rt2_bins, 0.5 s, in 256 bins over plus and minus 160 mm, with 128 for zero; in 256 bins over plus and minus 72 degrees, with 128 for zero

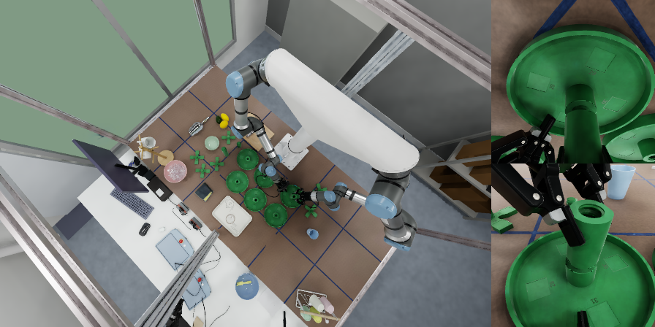R 298 210 20, 1 75 -67, 100 -1 0, 0. L 303 279 96, 44 -44 -78, 72 70 1, 41. Camera 554 -51 1503, -13 -12 -98, -67 74 0

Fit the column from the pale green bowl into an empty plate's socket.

0 128 128 128 128 128 128 254 128 128 125 128 128 128 254
